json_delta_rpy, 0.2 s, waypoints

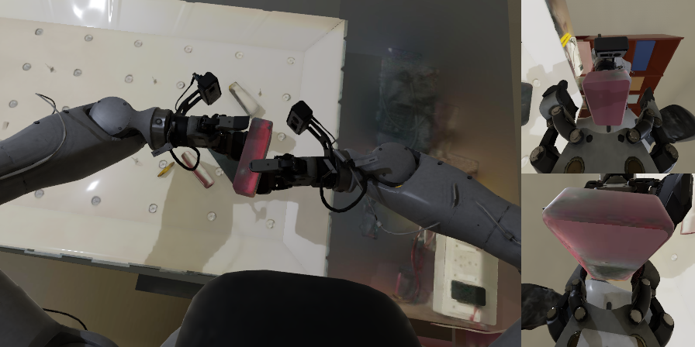R 356 65 292, -18 98 7, 1 7 -100, 83. L 425 75 293, 7 -100 0, -1 0 100, 114. Camera 191 23 879, 27 4 -96, 15 -99 0

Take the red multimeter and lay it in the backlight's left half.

{"right": {"rotation": {"roll": 0.0, "pitch": 0.0, "yaw": 0.1}, "grip": 0.61}, "left": {"position": {"x": 0.2, "y": -6.4, "z": -0.1}, "rotation": {"roll": -0.1, "pitch": 0.1, "yaw": 0.0}}}
